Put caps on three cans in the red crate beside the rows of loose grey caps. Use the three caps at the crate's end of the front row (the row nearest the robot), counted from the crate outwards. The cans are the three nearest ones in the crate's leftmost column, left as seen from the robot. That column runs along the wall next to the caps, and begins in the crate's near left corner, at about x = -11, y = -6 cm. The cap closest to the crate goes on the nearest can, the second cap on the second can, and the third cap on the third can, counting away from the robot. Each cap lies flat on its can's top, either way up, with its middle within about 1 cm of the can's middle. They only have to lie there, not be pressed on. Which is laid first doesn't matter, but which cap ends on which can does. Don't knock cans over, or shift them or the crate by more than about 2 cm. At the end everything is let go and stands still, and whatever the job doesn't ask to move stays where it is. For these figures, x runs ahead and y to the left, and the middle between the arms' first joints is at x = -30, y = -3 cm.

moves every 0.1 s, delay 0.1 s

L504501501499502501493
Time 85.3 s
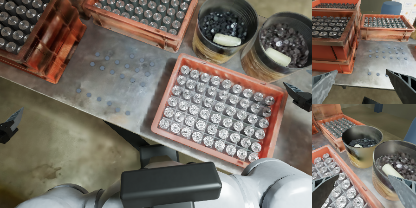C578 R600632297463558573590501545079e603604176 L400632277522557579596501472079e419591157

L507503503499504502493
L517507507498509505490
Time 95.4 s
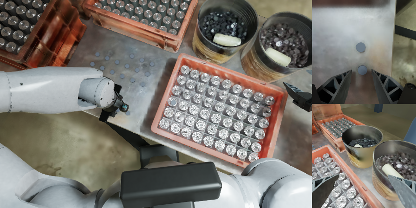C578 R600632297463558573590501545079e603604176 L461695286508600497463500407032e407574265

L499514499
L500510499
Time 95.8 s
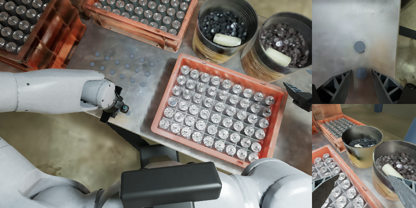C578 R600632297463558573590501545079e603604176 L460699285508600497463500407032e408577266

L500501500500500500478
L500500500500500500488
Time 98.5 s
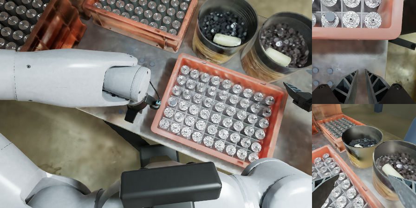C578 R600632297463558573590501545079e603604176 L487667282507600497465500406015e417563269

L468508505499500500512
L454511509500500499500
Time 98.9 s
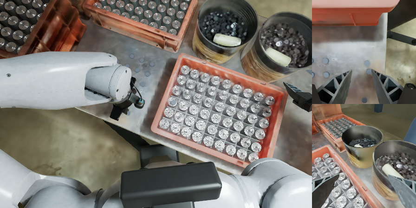C578 R600632297463558573590501545079e603604176 L473671285508600497462501407032e410563262

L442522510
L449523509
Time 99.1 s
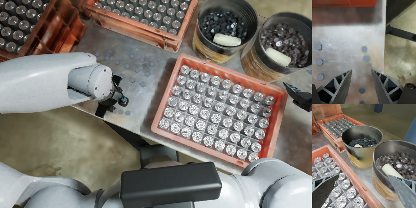C578 R600632297463558573590501545079e603604176 L461675287508600497462501407032e404564256

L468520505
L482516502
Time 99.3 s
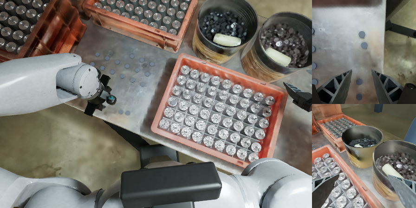C578 R600632297463558573590501545079e603604176 L452680289508600497463501407032e401566253

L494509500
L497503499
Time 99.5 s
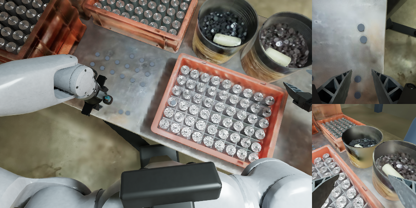C578 R600632297463558573590501545079e603604176 L450682290508600497464500407032e401567253

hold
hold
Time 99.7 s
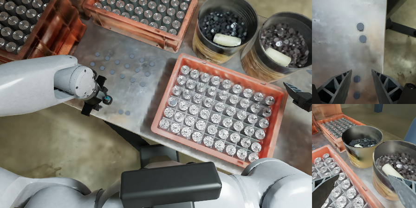C578 R600632297463558573590501545079e603604176 L449683289508600497464500407032e401567253

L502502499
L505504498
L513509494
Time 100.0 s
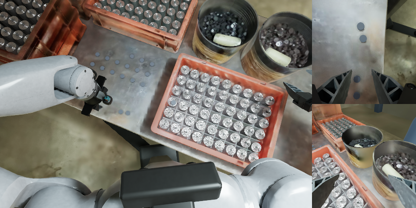C578 R600632297463558573590501545079e603604176 L450683289508600497464500407032e401567254

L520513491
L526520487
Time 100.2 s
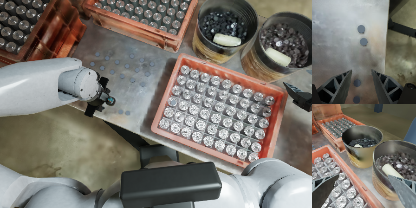C578 R600632297463558573590501545079e603604176 L452685289508600498465501406032e402569256

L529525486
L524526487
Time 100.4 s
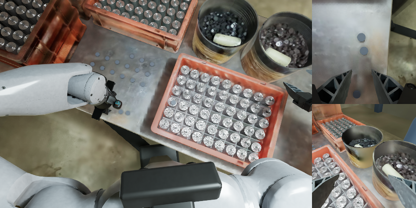C578 R600632297463558573590501545079e603604176 L458690287508600498465501406032e404571260

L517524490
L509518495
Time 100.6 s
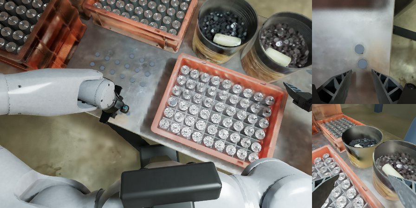C578 R600632297463558573590501545079e603604176 L462695284508600498464501407032e407575264

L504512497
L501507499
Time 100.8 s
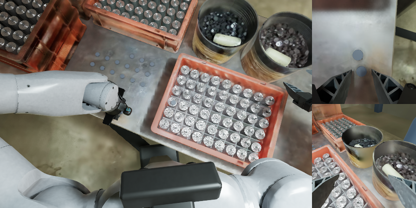C578 R600632297463558573590501545079e603604176 L463698283508600497464500407032e408578266

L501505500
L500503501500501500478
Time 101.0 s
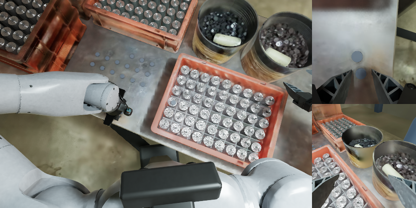C578 R600632297463558573590501545079e603604176 L464699283508600497464500407032e408579267

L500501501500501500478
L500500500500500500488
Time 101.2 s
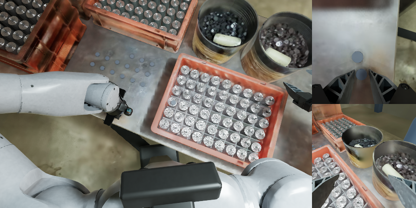C578 R600632297463558573590501545079e603604176 L464700283508600497463500407020e408579267

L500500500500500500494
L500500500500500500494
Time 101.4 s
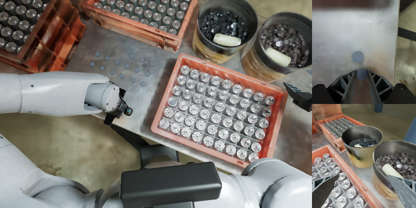C578 R600632297463558573590501545079e603604176 L464700283508600497463500407017e408579267

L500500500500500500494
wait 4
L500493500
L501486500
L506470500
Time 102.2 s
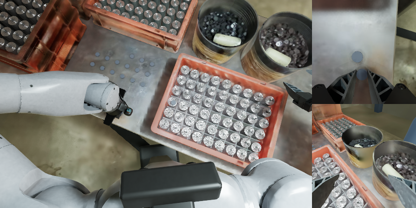C578 R600632297463558573590501545079e603604176 L464698283508600497463500407017e408578267

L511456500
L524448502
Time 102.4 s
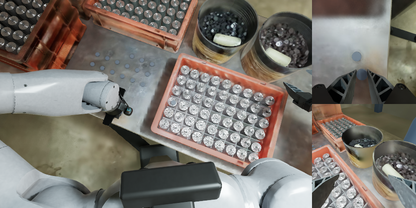C578 R600632297463558573590501545079e603604176 L465692282508600496464499407017e408574265

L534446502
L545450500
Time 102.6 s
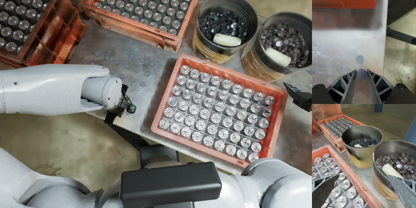C578 R600632297463558573590501545079e603604176 L470681282508600496465499406017e408569264

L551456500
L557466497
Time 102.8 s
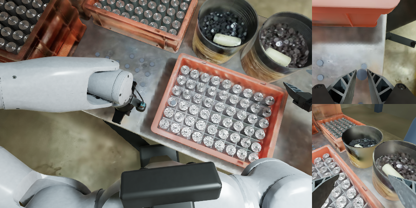C578 R600632297463558573590501545079e603604176 L479671281508600496465499406017e412565266

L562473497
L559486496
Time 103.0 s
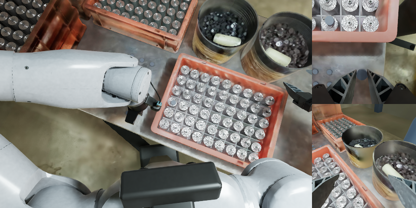C578 R600632297463558573590501545079e603604176 L491664281508600497465499406017e419563271

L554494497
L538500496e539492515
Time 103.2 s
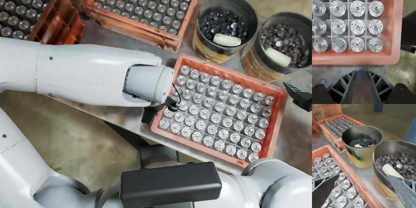C578 R600632297463558573590501545079e603604176 L502662280508600497464500407017e428564276

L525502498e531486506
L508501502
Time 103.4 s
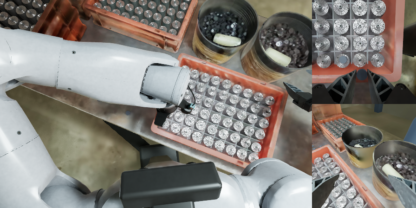C578 R600632297463558573590501545079e603604176 L510662278509600496464500407017e435563279

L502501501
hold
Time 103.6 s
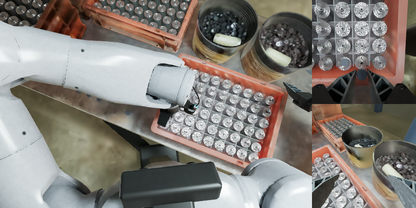C578 R600632297463558573590501545079e603604176 L511662279508600497463500407017e438562279

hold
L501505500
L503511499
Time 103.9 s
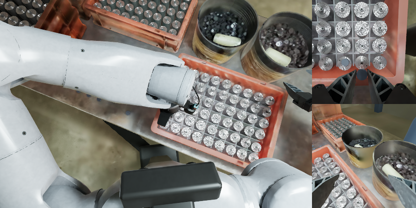C578 R600632297463558573590501545079e603604176 L511663279509600497463500407017e438562280

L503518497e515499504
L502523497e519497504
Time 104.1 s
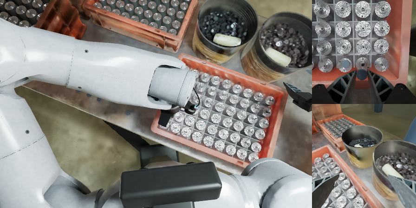C578 R600632297463558573590501545079e603604176 L512665279509600497463501407017e439563280

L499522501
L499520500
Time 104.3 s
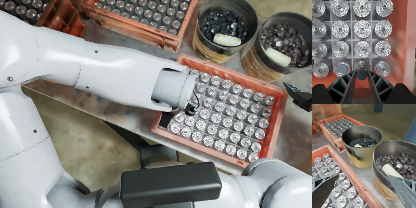C578 R600632297463558573590501545079e603604176 L513670278509600497463501407017e443563281

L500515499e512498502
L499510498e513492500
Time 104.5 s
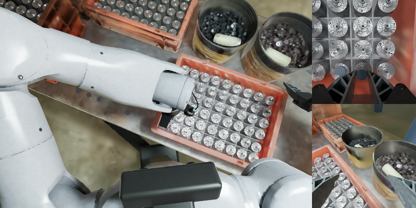C578 R600632297463558573590501545079e603604176 L513673278509600497463500407017e444564282

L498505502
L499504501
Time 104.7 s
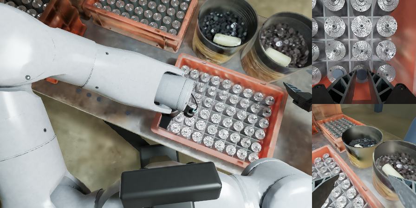C578 R600632297463558573590501545079e603604176 L513675278509600497463500407017e447562282

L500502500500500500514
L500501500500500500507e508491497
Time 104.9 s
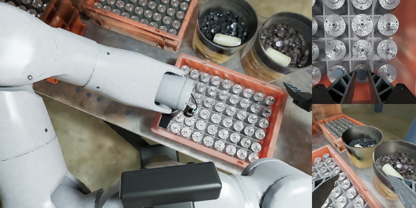C578 R600632297463558573590501545079e603604176 L513676278508600497463500407019e447562282

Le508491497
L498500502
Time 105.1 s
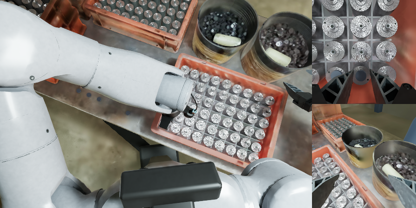C578 R600632297463558573590501545079e603604176 L513676278509600496463500407025e448561282

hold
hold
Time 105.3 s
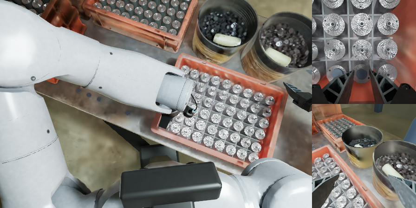C578 R600632297463558573590501545079e603604176 L512676278508600497463500407024e449560281

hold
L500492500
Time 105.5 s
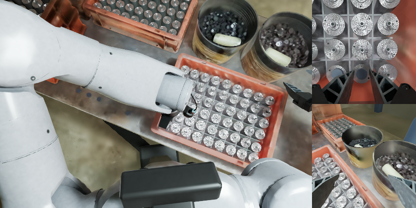C578 R600632297463558573590501545079e603604176 L512676278508600497463500407024e449560281

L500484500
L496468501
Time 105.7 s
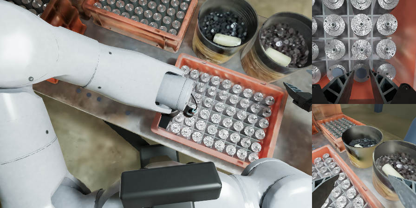C578 R600632297463558573590501545079e603604176 L512674278508600497463500407024e448559280

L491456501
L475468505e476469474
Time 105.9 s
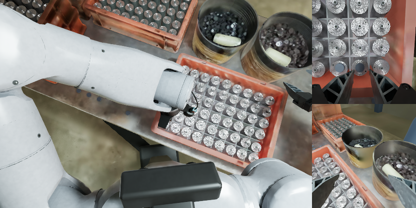C578 R600632297463558573590501545079e603604176 L511667278508600496463499407024e446554277

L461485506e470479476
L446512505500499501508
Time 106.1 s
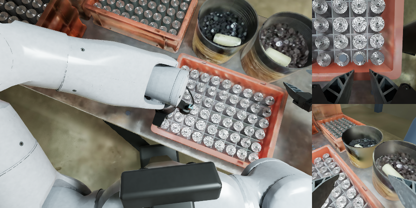C578 R600632297463558573590501545079e603604176 L506662279509600497462500407024e440549273

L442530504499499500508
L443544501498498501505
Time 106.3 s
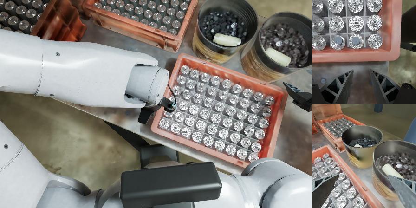C578 R600632297463558573590501545079e603604176 L495665281509600498462501408029e434549270

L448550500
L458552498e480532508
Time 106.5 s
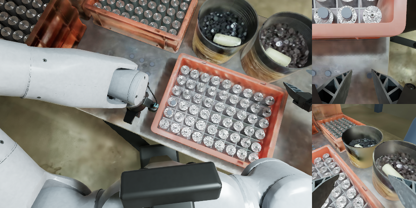C578 R600632297463558573590501545079e603604176 L484674282508600498462501407031e428552270

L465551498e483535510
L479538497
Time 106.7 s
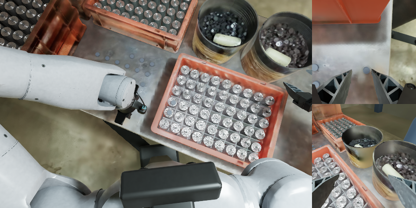C578 R600632297463558573590501545079e603604176 L476685283508600498462501407031e425559272

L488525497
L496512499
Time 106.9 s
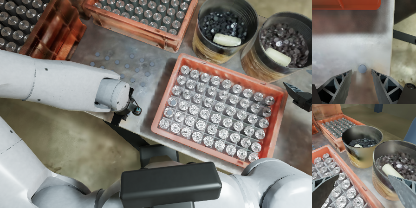C578 R600632297463558573590501545079e603604176 L472692282508600497463500407031e423564274

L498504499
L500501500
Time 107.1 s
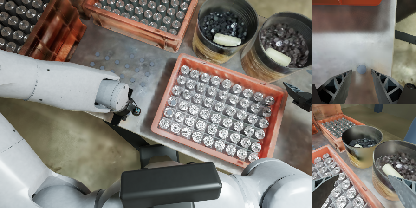C578 R600632297463558573590501545079e603604176 L471693282508600496464500407031e423565274

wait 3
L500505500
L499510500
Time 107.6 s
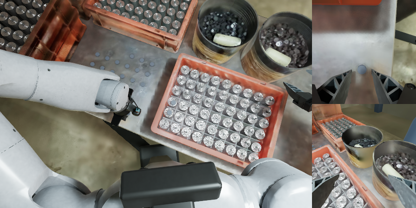C578 R600632297463558573590501545079e603604176 L471694282508600497464500407031e423566274

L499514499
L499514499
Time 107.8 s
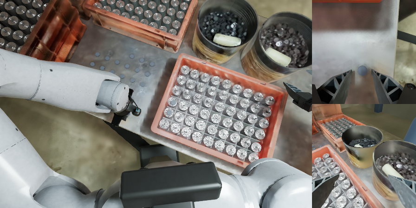C578 R600632297463558573590501545079e603604176 L471696282508600497464500407031e424567275

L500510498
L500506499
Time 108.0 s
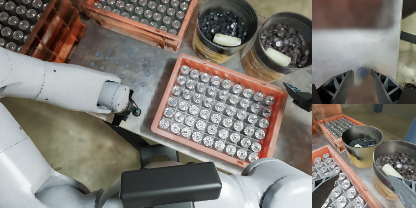C578 R600632297463558573590501545079e603604176 L471699282508600497464500407031e424569276

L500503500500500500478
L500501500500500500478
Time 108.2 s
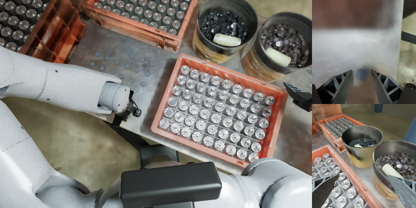C578 R600632297463558573590501545079e603604176 L471700282508600496464500407027e424570277

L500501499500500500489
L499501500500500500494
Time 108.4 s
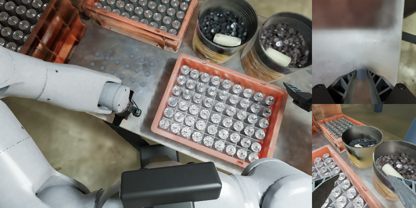C578 R600632297463558573590501545079e603604176 L471700282508600497464500407017e424570277

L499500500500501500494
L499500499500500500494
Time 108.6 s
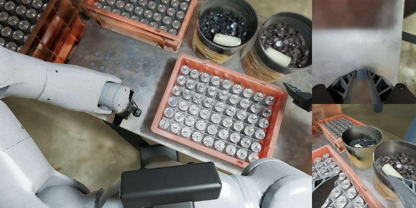C578 R600632297463558573590501545079e603604176 L471700282508600497464500407017e424570277

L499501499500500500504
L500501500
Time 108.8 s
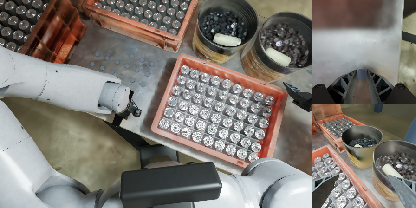C578 R600632297463558573590501545079e603604176 L471700282508600497463500407017e424570277

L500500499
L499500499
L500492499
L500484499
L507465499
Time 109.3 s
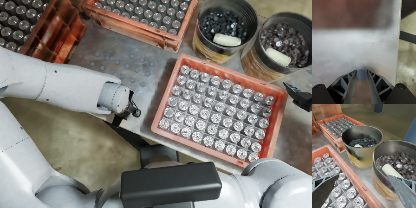C578 R600632297463558573590501545079e603604176 L471698281508600496463499407017e424568276

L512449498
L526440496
